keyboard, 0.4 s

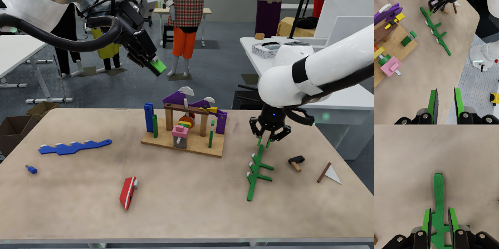R 287 500 557, -1 100 0, 91 0 -41, 26. L -72 220 530, 70 68 -21, 40 -62 -67, 25. Camera 557, 1 61 80, 100 -2 0

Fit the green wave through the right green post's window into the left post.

R> f21 L> x1
